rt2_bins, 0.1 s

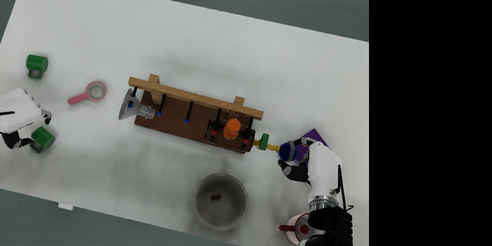R 418 -171 69, 28 84 -46, 95 -31 1, 38, tips -57 129 163, -65 187 181, -59 123 127, -78 125 114, -99 131 105. L 313 378 60, -18 -22 -96, 92 -38 -8, 47, tips 5 112 197, 4 191 200, 20 129 150, 41 136 144, 62 141 138. Camera 199 -2 1002, 23 7 -97, 28 -96 0

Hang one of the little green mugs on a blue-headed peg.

0 127 130 128 129 128 129 255 128 128 128 128 128 128 128 128 128 128 128 128 128 128 128 128 128 128 128 128 128 38 128 128 128 128 128 128 128 128 128 128 128 128 128 128 128
